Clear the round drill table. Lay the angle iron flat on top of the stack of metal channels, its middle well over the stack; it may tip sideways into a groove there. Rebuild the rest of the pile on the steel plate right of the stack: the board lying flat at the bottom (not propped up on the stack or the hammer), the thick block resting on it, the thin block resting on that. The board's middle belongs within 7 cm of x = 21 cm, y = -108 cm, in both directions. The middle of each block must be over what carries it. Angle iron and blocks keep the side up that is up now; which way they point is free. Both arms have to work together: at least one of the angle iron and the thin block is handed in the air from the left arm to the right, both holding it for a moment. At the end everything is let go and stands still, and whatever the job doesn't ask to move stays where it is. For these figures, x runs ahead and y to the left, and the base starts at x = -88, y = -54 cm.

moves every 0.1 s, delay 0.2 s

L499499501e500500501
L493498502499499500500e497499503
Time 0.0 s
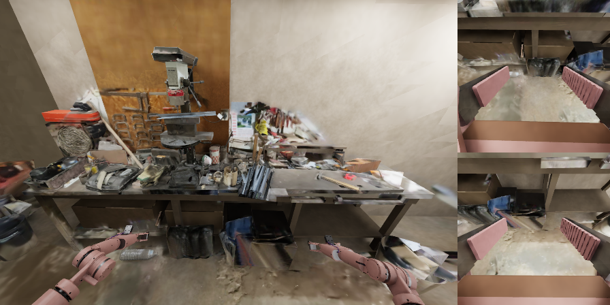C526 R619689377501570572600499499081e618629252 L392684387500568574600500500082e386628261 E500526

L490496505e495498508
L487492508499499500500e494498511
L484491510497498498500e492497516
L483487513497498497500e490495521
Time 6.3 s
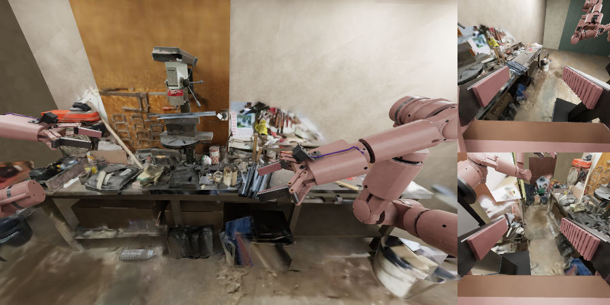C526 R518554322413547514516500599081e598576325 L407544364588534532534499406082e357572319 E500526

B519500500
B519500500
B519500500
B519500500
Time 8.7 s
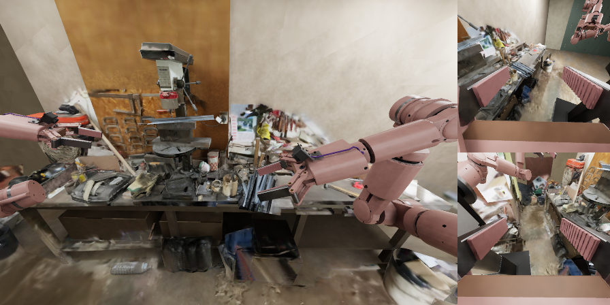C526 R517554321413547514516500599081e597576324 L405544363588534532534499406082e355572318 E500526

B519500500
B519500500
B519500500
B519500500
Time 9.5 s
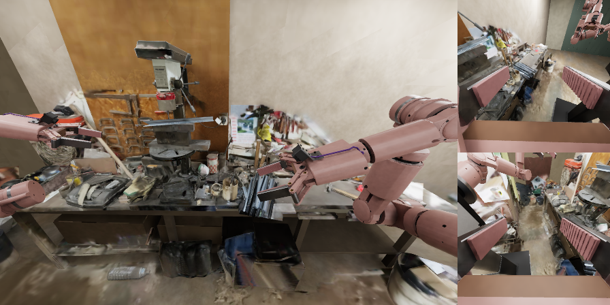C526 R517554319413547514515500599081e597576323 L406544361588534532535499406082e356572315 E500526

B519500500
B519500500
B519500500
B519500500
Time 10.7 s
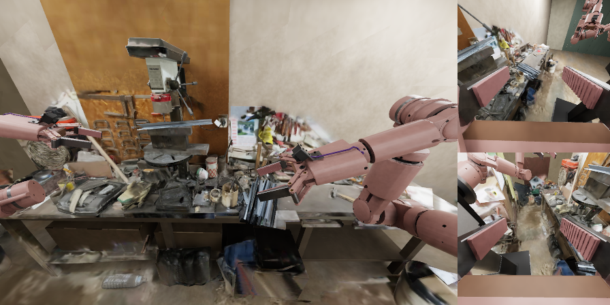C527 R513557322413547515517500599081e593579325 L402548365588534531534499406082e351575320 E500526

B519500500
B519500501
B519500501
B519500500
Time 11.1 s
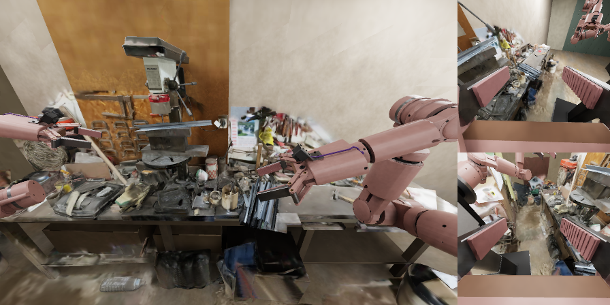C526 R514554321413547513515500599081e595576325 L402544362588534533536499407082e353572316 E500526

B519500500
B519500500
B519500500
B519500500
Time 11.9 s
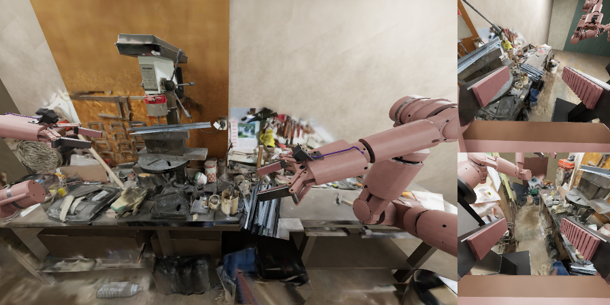C526 R513555323413547514515500599081e593577326 L401545364588534532535499406082e351573319 E500526

B519500500
B519500500
B519500500
B519500500
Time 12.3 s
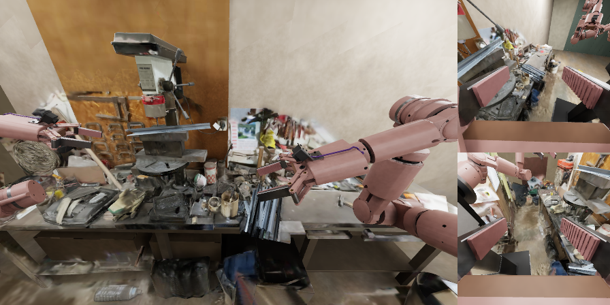C526 R513556324413547513515500599081e594578328 L401546365588534533536499407082e352574319 E500526

B520500500
B520500501
B520500500
B519500500
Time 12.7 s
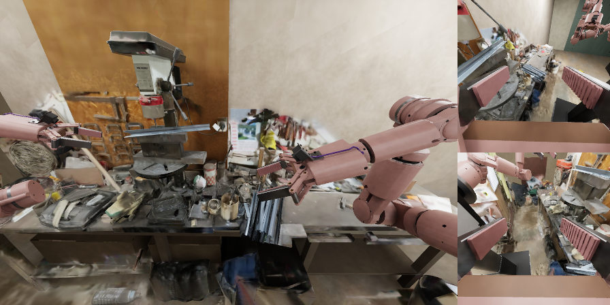C526 R514557322413547513515500599081e595579326 L403547362588534533536499407082e353575316 E500526

B519500500
B519500500
B519500501
B519500501
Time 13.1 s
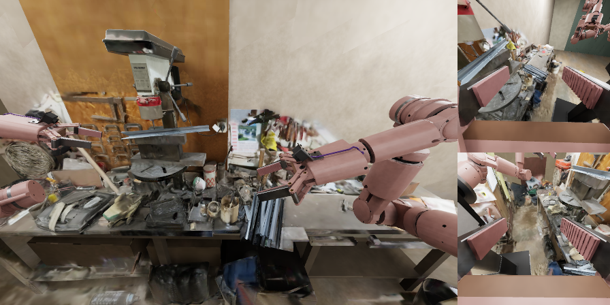C526 R512554323413547514516500599081e593576326 L401545365588534532534499406082e351572320 E500526

B519500500
B519500500
B519500500
B519500500
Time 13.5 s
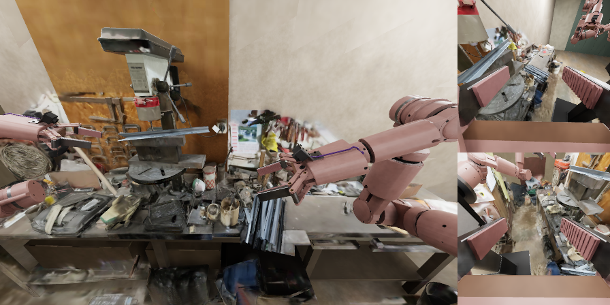C526 R517554323413547514515500599081e598576327 L406545365588534532535499406082e356572319 E500526

B519500500
B519500500
B519500500
B519500500
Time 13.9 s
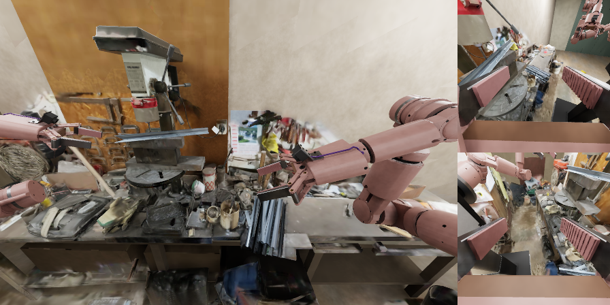C526 R515558321413547516518500598081e596580323 L405548365589534530533499405082e354575321 E500526

B519500500
B519500500
B519500501
B519500501
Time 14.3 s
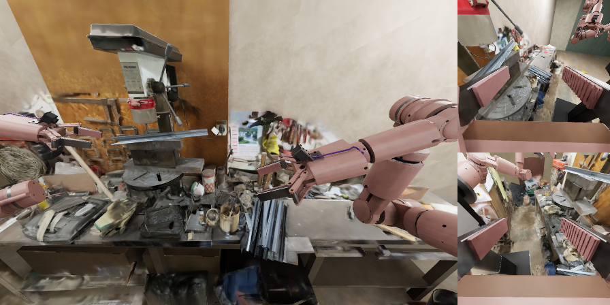C527 R513556322413547513515500599081e593578325 L401546363588534533535499406082e352574317 E500526

B519500500
B520500500
B520500500
B520501500
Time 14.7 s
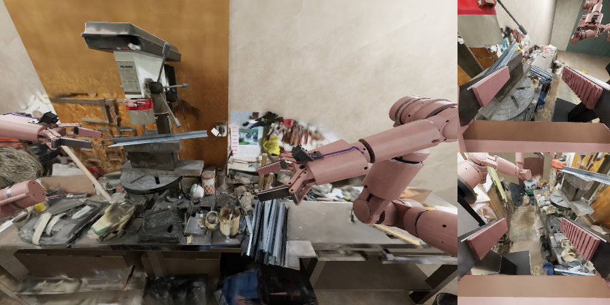C526 R515555324412547513514500599081e595577329 L403546364588534534536499407082e353573318 E500526

B519501500
B519501500
B519500500
B519500501
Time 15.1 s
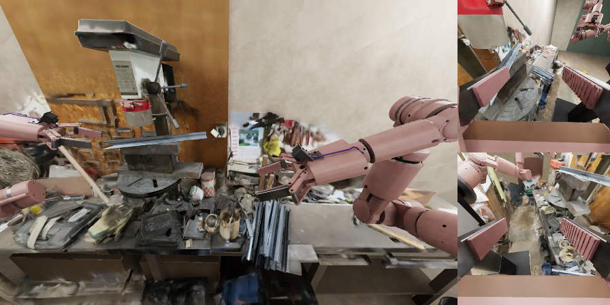C527 R514557322413547514515500599081e594579326 L402547364588534533535499406082e353574318 E500526

B519500501
B519500500
B519500500
B519500500
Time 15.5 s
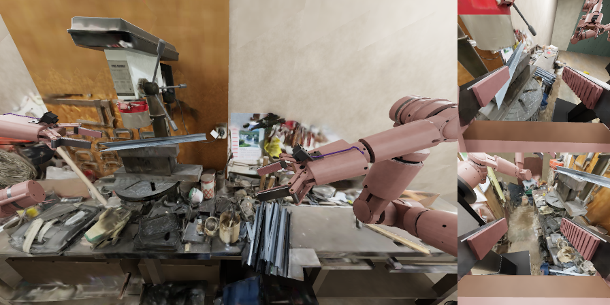C527 R514554322413547514515500599081e594576325 L402545363588534532535499406082e352572318 E500526

B519500500
B519501500
B519501500
B519501500
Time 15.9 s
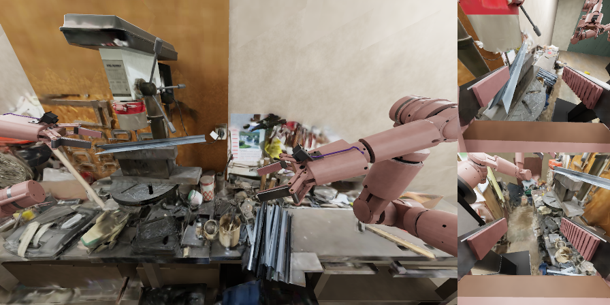C526 R516557324412547512514500599081e596579328 L404547363588534534536499407082e354574317 E500526

B519501501
B519500501
B519500500
B519500500
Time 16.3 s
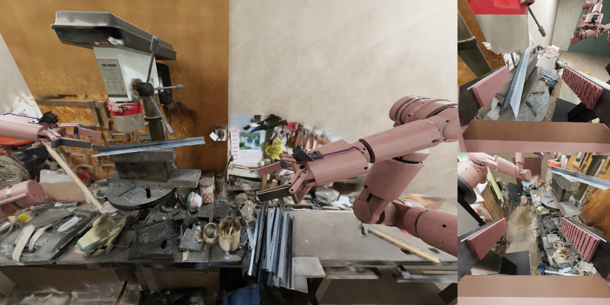C527 R515553319413547514516500599081e595575322 L404543361588534532534499406082e353571316 E500526

B519500500
B520500500
B520501500
B520501500
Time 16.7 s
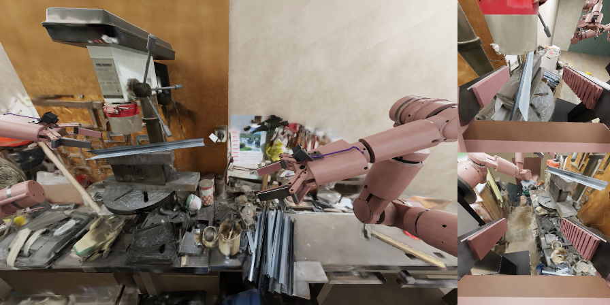C527 R517561323413547514516500599081e597583326 L406552365588534532534499406082e356579320 E500526

B519501500
B519500500
B519500501
B514500500
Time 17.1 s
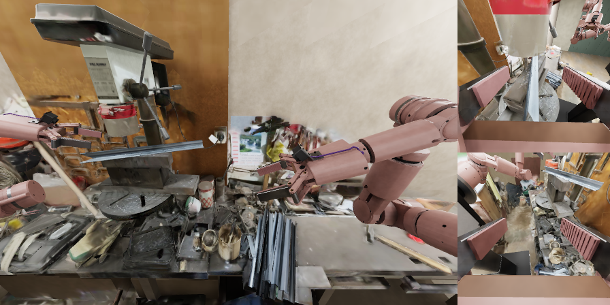C526 R513560326413547513515500599081e593583329 L401551366588534533535499407082e351578320 E500526

B509500500
hold
hold
hold
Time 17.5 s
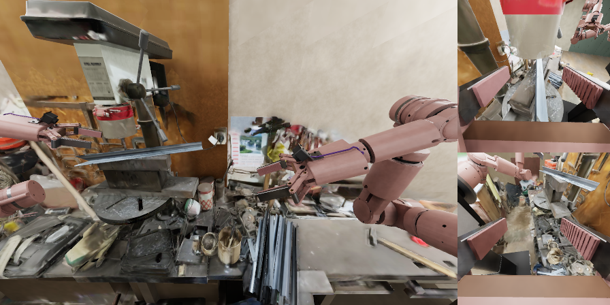C526 R514554321413547514516500599081e595576324 L403545363588534532534499406082e353572318 E500529

hold
E500573
E500573
E500528
hold
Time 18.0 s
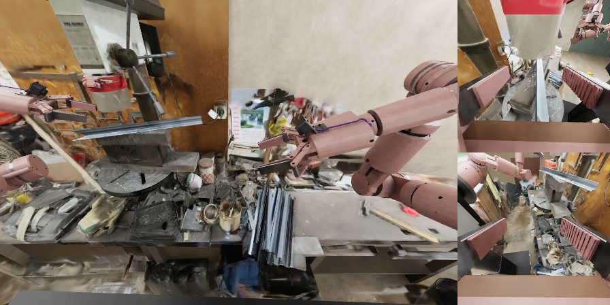C536 R515553319413547514515500599081e595576323 L403544361588534532535499406082e353571315 E500537

hold
hold
L501502501500500499460
L502505501500500499460
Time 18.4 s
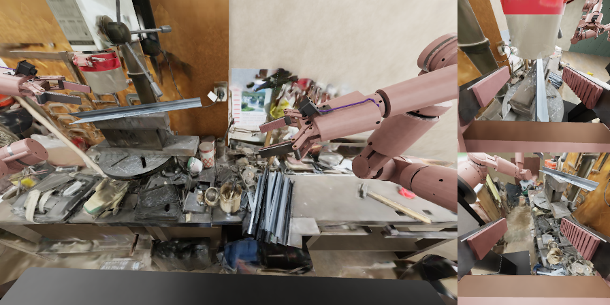C541 R515552319413547514515500599081e595574322 L403542360588534532535499406082e353570315 E500541

L503508500500501500460
L503510500500501500474
L502508501500501500490
L502507501
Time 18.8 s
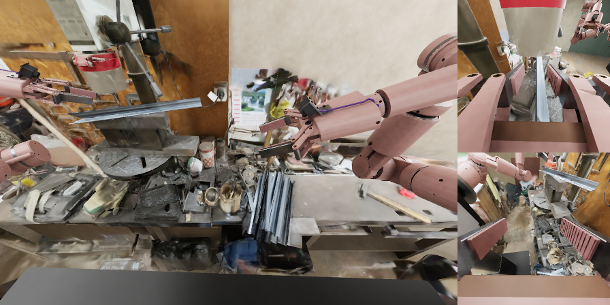C541 R515552319413547514515500599081e595574322 L404545360589534532534499406031e354572315 E500541

L503507501
L503507500
L502506500
L501505501
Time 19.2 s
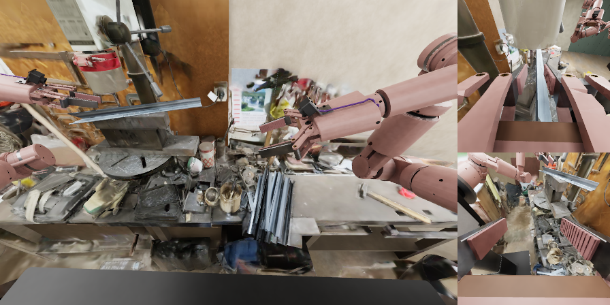C541 R515552319413547514515500599081e595574322 L405548361589534532534500406029e355575315 E500541

L501505501
L502504500
L502504500
L501504501
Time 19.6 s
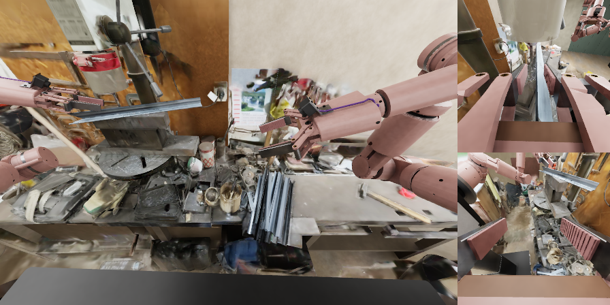C541 R515552319413547514515500599081e595574322 L405550361589534531534500406029e356576314 E500541

L501503501
L501503500
L501503500
L501502500
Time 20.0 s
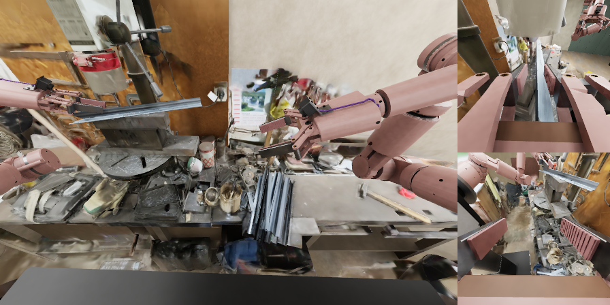C541 R515552319413547514515500599081e595574322 L406552361589534531534499406029e357578314 E500541

L501502500
L500502501
L500502501
L501502500
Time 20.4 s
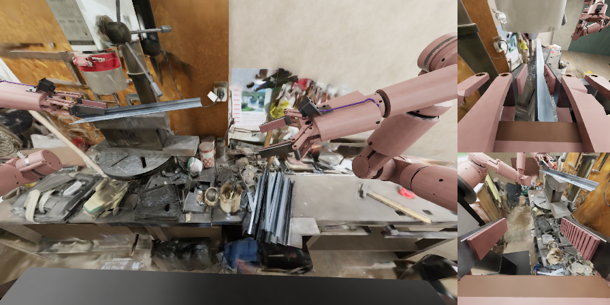C541 R515552319413547514515500599081e595574322 L406552361589534531534500406029e357579314 E500541

hold
L501502500
L501502500
L501502501
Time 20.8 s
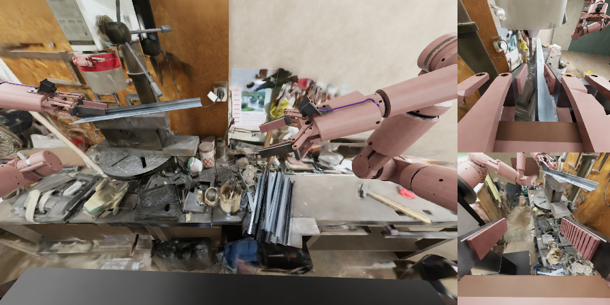C541 R515552319413547514515500599081e595574322 L407553361589534531533499406029e358579314 E500541

L501502501
L501502500
hold
L500501500500501500471
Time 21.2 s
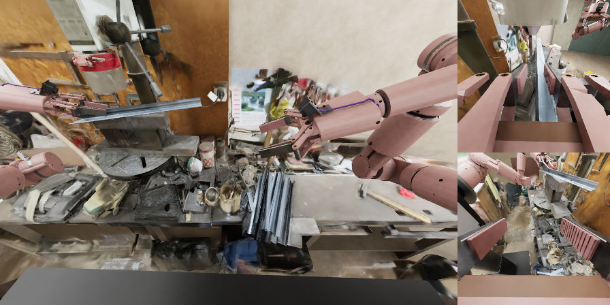C541 R515552319413547514515500599081e595574322 L407554361589534531533499406029e358580314 E500541

L500500500500501500471
L500500500500500500483
hold
hold
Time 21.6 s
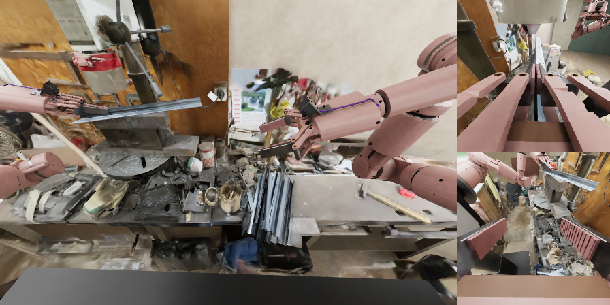C541 R515552319413547514515500599081e595574322 L407554361589534531533500406003e358580314 E500541

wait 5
L500497500
L500495500
L499492499501500499497
L499489498
L500492493
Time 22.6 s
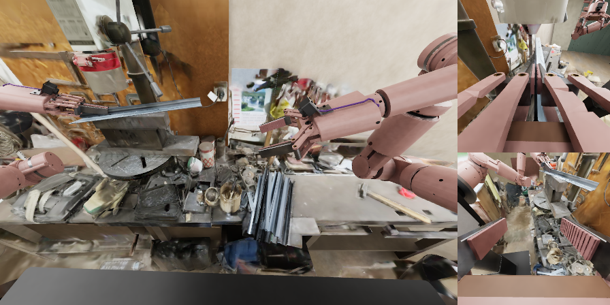C541 R515552319413547514515500599081e595574322 L407554361589534531533499406003e358580314 E500541

L500497488
L500499487
L500500487
L500500486
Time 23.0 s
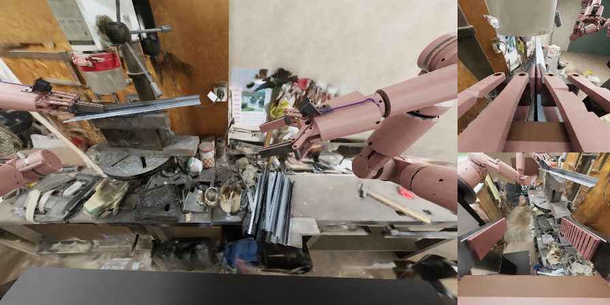C541 R515552319413547514515500599081e595574322 L407551358589533531533500406003e357579314 E500541

L500499486
L500499487
L500500488
L500500491
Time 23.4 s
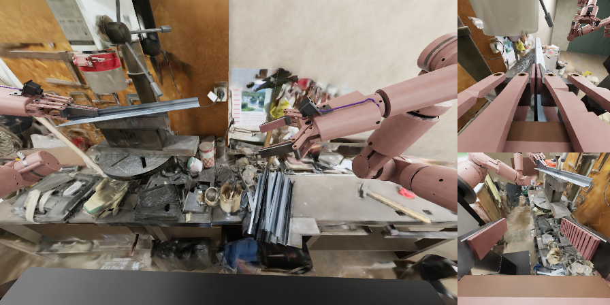C541 R515552319413547514515500599081e595574322 L407551351589533531533500406003e356581312 E500541

L500499492500501499497e493502493
L500499491e492503493
L499501493
L500500494
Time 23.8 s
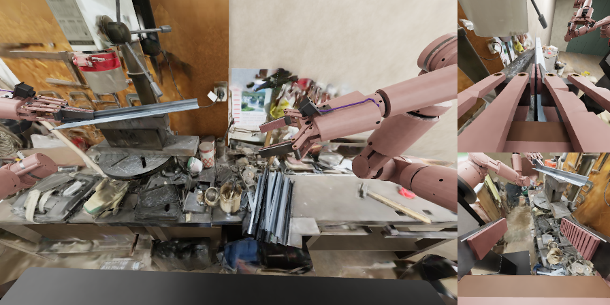C541 R515552319413547514515500599081e595574322 L407551347590533530532499405003e355582311 E500541

L500499494
L500499494
L500500496
L500499496
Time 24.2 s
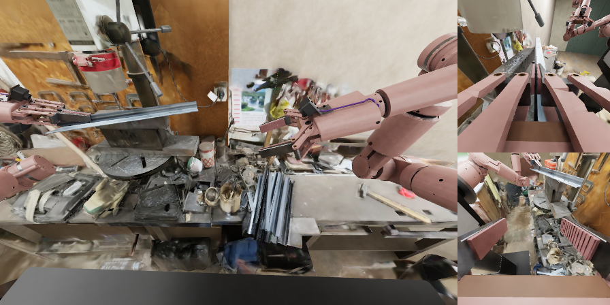C541 R515552319413547514515500599081e595574322 L407551344590533530532500405003e354582309 E500541

L500497495
L500497496e493499495
L500498497e494499495
L499499497
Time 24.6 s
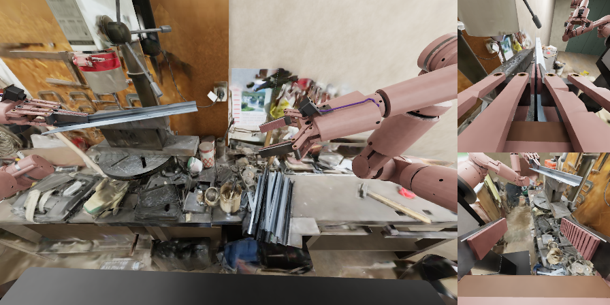C541 R515552319413547514515500599081e595574322 L407550342590532530532500405003e353582309 E500541

L500499498
L500496496
L500492493
L500493495
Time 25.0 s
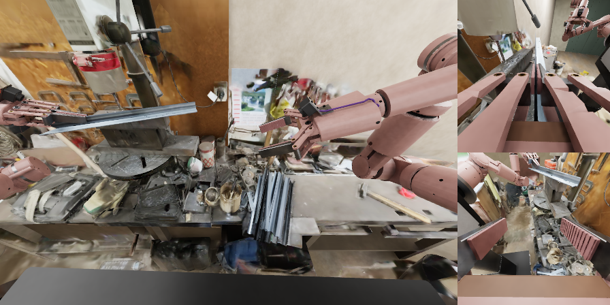C541 R515552319413547514515500599081e595574322 L406550341590533530532499405003e352582308 E500541

L500496497
L500498498
hold
hold
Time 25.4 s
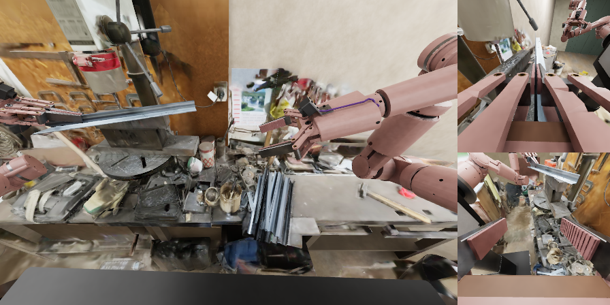C541 R515552319413547514515500599081e595574322 L406548339590533530532499405003e351581308 E500541

hold
L503501502499501500497e502500502
L513508507497502500497e509505505
L526517511495504500497e518512508
L539524513494506500497e528516511
L552527512493508500497e537519513
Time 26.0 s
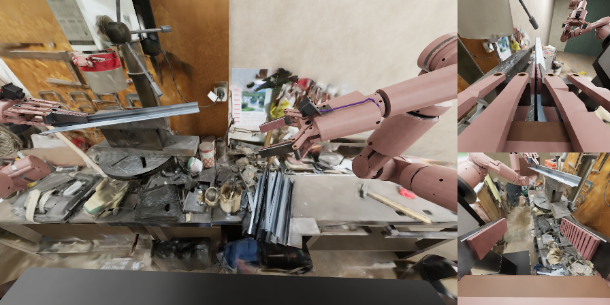C541 R514552319413547514515500599081e595574322 L412552342590534526530495405003e356584310 E500541

L565528507494510500497e545520514
L574527499496512501497e551520512
L581522491499513501497e555517510
L584514481501514500497e558513507
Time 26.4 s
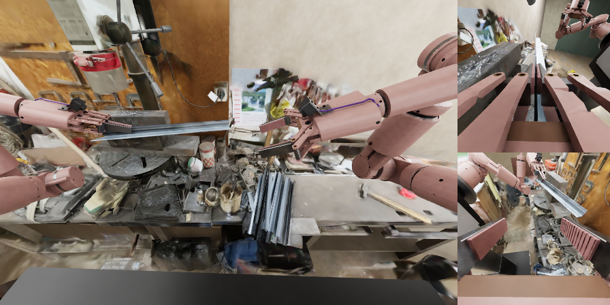C541 R515552319413547514515500599081e595574322 L438564345592537511517487402003e373591314 E500541

L581507473503515499497e558509504
L575498467505514498497e557506500
L566491464506512497497e551502498
L553488466506511496497e542500496
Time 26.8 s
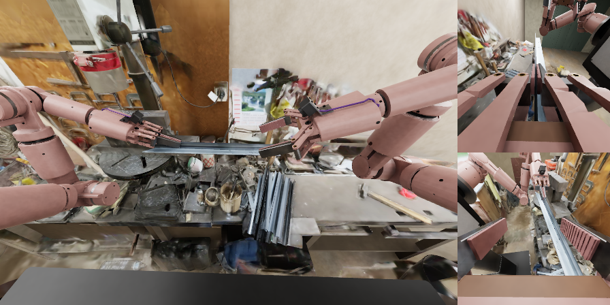C541 R515552319413547514515500599081e595574322 L469567336593536495499490401003e394596316 E500541

L539489472505508497497e532499496
L523492483503505498497e519498497
L508497493e507499499
L501499498
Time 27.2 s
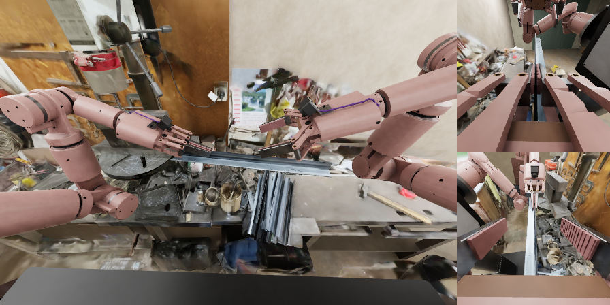C541 R515552319413547514515500599081e595574322 L490563322593532484484499401003e410596314 E500541

hold
hold
hold
R499502500500500500460
R499505500500500500460
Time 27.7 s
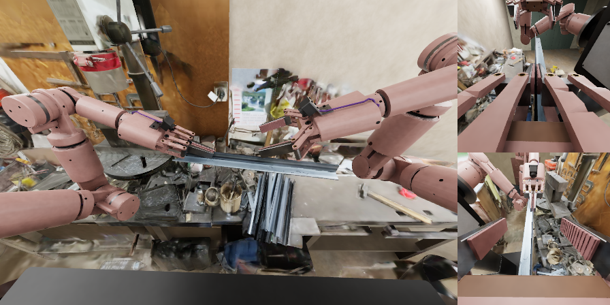C541 R515552319413547514515500599081e595574322 L490563322593532484484499401003e412596314 E500541

R499507499500500499460
R498509499500500499477
R498508499500500500492
R498507499
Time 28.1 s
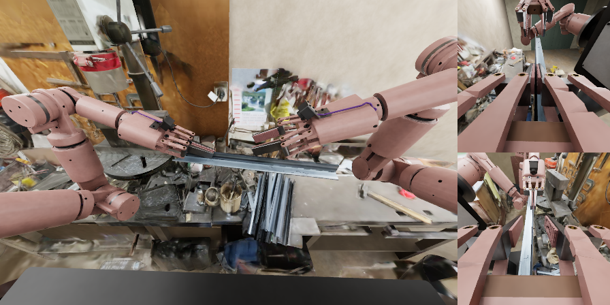C541 R514555319413548514516500599030e595576322 L490563322593532484484499401003e412596314 E500541

R498506499
R499506500
R499506500
R499505500
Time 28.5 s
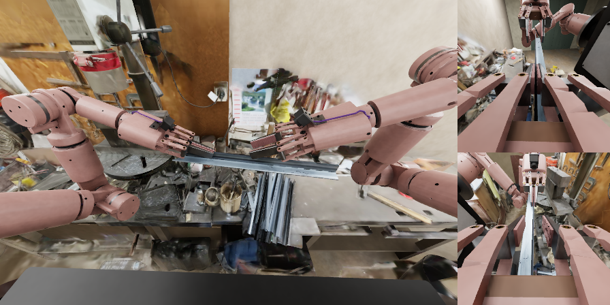C541 R514558318413547514516500599029e595579320 L490563322593532484484499401003e412596314 E500541

R499505500
R499504500
R499504500500500499500
R499503499
